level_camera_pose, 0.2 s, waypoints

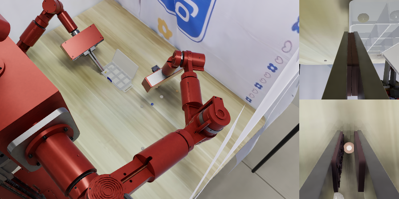R 29 1010 672, -19 94 29, 82 -1 58, 9. L -203 987 740, 56 60 -57, 73 -2 69, 0. Camera 1024, 0 86 51, 100 0 0
R507752418481594529582499558009 L449747435556560443573498569000

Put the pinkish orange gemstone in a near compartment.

R507751418481594529582499558003 L449748435555562443573498568000
